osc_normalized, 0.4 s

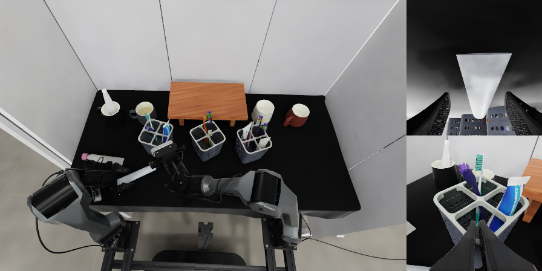R 289 152 141, 82 47 -32, 50 -87 1, 3. L 198 298 22, 26 -60 -76, 91 41 -1, 64. Camera -95 10 883, 50 -2 -87, -1 -100 2

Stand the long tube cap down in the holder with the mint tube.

[0.000, 0.000, 0.000, 0.000, 0.000, 0.000, 0.94, 0.002, 0.001, -0.036, 0.002, -0.004, 0.000, -0.30]
